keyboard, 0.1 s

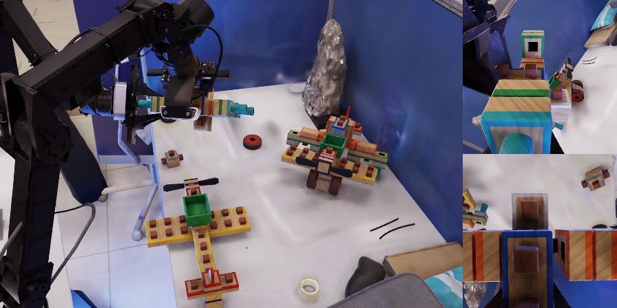R -66 467 788, 22 85 47, -96 11 25, 31. L -137 503 789, 99 -4 -15, -6 80 -60, 31. Camera 740, 0 63 78, 100 0 0

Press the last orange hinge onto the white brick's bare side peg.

R> x31 L> d1 x31
